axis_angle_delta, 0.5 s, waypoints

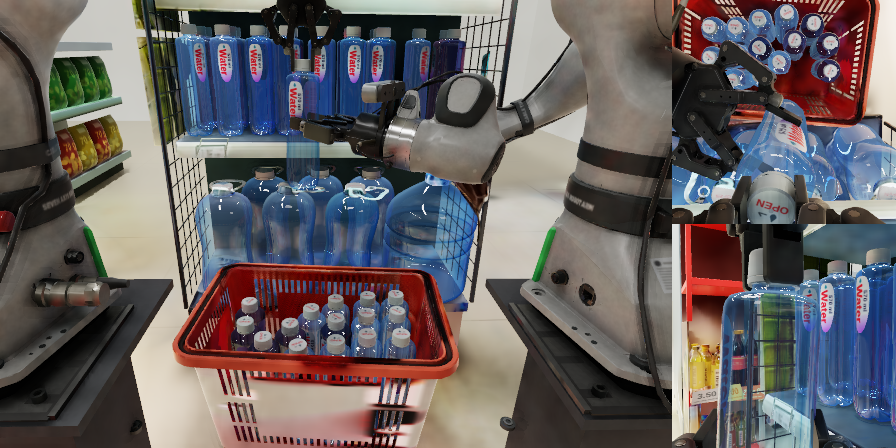R 378 38 605, 47 88 11, 88 -47 -1, 60. L 381 37 704, 1 0 -100, 0 100 0, 32. Camera -424 -1 735, 92 -3 -39, -3 -100 1

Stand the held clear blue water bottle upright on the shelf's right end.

right position: 0.2 -0.1 0.2; rotation: -0.91 -0.40 0.13 0.4; gripper: 1.8
left position: -0.4 -0.1 0.6; rotation: 0.66 0.75 0.01 0.4; gripper: 7.1
